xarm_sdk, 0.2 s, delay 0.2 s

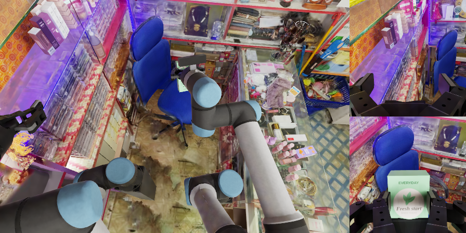R 387 13 547, 78 27 -56, 33 -94 0, 42. L 46 396 743, 86 28 -43, 26 -96 -11, 85. Camera -135 6 1122, 46 3 -89, 11 -99 2
right.set_servo_cartesian([387.2, 12.9, 546.5, -180.0, -56.2, 19.2])
right.set_gripper_position(423)
left.set_servo_cartesian([45.8, 395.7, 743.4, -165.4, -63.4, 2.0])
left.set_gripper_position(849)

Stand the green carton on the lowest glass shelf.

right.set_servo_cartesian([359.2, 128.8, 571.9, -179.8, -69.2, 46.0])
right.set_gripper_position(262)
left.set_servo_cartesian([45.7, 395.7, 743.7, -165.5, -63.4, 2.1])
